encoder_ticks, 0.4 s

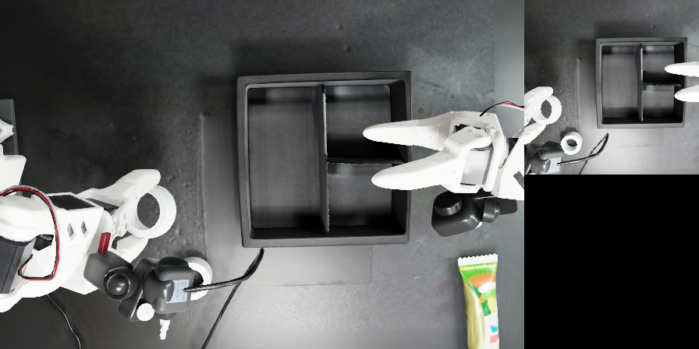R joints 4 -8 48 -17 28, 21 -43 129, 8 96 -29, 40 -29 -87, 64. L joints 22 -29 36 66 99, -49 158 83, -9 -31 -95, -97 23 2, 47. Camera 36 62 522, -10 -3 -99, 1 -100 3
2095,1952,2596,1852,2369,64,2301,1715,2458,2798,3175,47

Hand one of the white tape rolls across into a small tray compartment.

2066,2051,2677,1616,2257,65,2252,1687,2509,2647,3164,29
